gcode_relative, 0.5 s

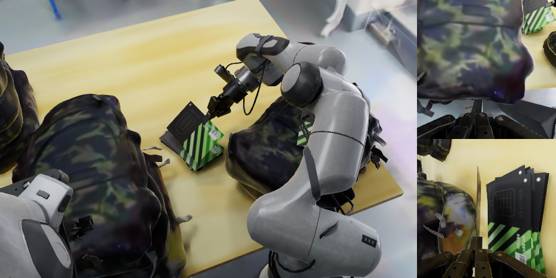R 558 -533 124, 22 80 -56, -11 -55 -83, 2. L 350 61 456, 16 -32 -93, -48 -85 21, 0. Camera -77 119 1252, 41 -43 -81, -72 -69 0

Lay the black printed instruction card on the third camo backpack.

T1 G91 G1 X0.0 Y0.0 Z0.0 A0.0 B0.0 C0.0 S0.0
T2 G91 G1 X0.0 Y0.0 Z0.0 A0.0 B0.0 C0.0 S0.1
